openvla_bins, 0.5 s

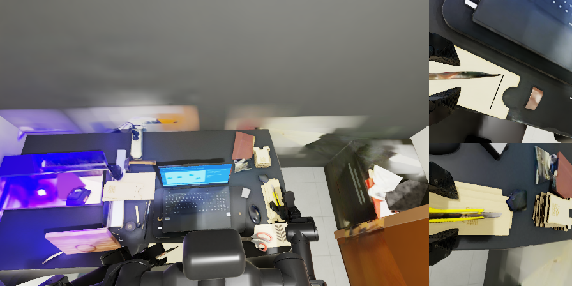R 349 323 1436, -12 -16 98, 98 -18 9, 49. L -260 568 1327, 38 22 90, 45 81 -39, 36. Camera 1467, 0 -43 -90

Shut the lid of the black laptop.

115 120 92 123 125 119 233 130 100 84 128 128 128 202
